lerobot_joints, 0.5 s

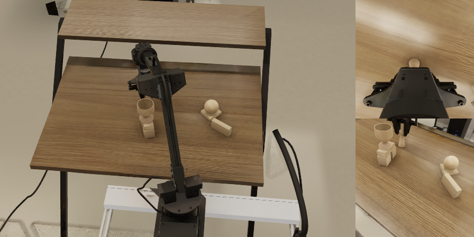R joints 19 29 -6 1 68 0, 365 123 57, -3 -1 -100, 31 -95 0, 19. Camera -663 -49 1091, 67 5 -74, 7 -100 -1
{"j1.pos": 19.3, "j2.pos": 28.6, "j3.pos": -5.5, "j4.pos": 1.3, "j5.pos": 68.4, "j6.pos": 0.0, "grip.pos": 37}

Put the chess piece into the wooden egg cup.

{"j1.pos": 20.8, "j2.pos": 12.7, "j3.pos": -6.7, "j4.pos": 1.2, "j5.pos": 83.5, "j6.pos": 0.2, "grip.pos": 12}
